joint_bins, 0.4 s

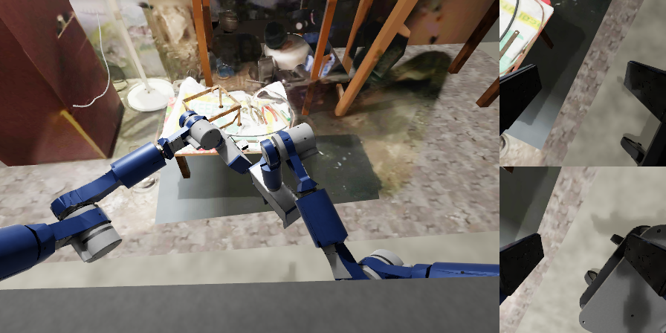R joints -71 119 69 -83 -30 110 78, 441 -85 237, 8 -15 -99, -85 -53 1, 86. L joints -130 -103 141 -58 -27 63 9, 629 4 241, 28 -42 -86, -84 -54 -1, 86. Torso joints 300. Base. Camera 119 1 880, 61 -1 -79, -2 -100 -1

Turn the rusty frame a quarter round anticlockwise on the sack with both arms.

128 128 128 128 128 128 128 255 128 128 128 128 128 128 128 255 105 128 128 128
